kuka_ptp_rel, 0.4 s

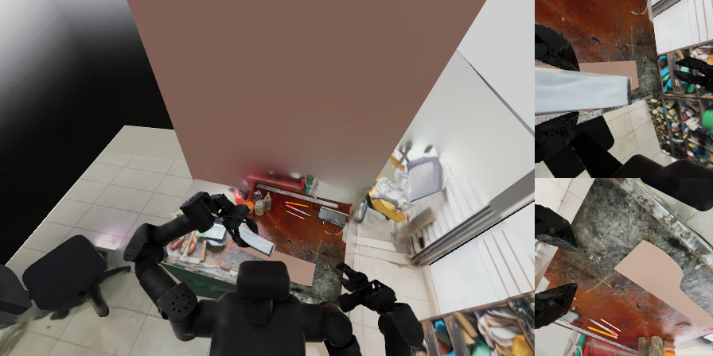R joints 62 -22 -72 -149 9 -31 67, 225 -344 121, 57 26 -78, 71 33 63, 47. L joints -76 51 -50 -128 37 53 -83, 314 44 219, -29 -57 -77, -89 45 0, 58. Camera -108 -12 1156, 64 0 -77, 3 -100 2

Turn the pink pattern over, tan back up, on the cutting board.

R: GRIP(48.3)
L: PTP_REL {A1 0.86, A2 -1.73, A3 -0.85, A4 -1.21, A5 0.08, A6 2.12, A7 3.40}
L: GRIP(16.7)
